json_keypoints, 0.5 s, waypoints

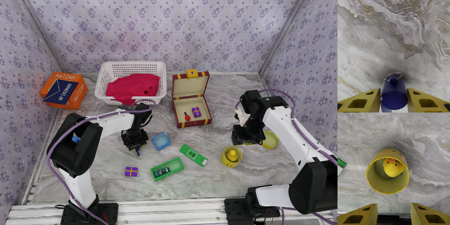R 216 -282 143, 0 0 -100, 3 -100 0, 31. L 269 146 23, -1 0 -100, 39 -92 -1, 24. Camera -122 35 848, 57 -4 -82, -4 -100 2
{"right": {"points": [215.7, -281.8, 263.2, 215.1, -256.0, 143.2, 216.5, -307.0, 143.1]}, "left": {"points": [269.8, 145.4, 143.1, 277.6, 125.6, 23.0, 260.3, 165.8, 23.2]}}

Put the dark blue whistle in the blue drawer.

{"right": {"points": [216.2, -281.7, 263.2, 215.9, -256.1, 143.3, 217.3, -306.8, 143.1]}, "left": {"points": [280.0, 107.6, 189.6, 285.9, 94.3, 69.1, 266.2, 124.7, 70.2]}}
